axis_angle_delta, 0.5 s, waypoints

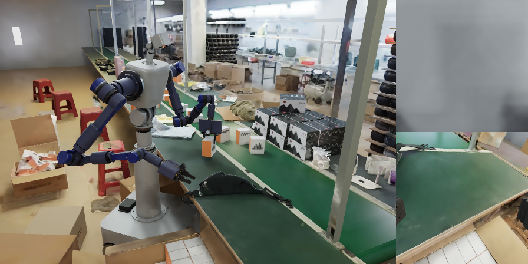R 454 -423 623, 93 2 -36, 12 -96 27, 82. L 364 139 595, 1 -17 -99, -100 1 -1, 62. Camera 933 -1609 1333, -33 88 -34, 94 35 0

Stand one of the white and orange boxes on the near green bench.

right position: -0.1 0.1 -0.3
left position: -1.8 0.0 -2.6; rotation: 0.20 0.42 -0.89 1.3; gripper: 4.5
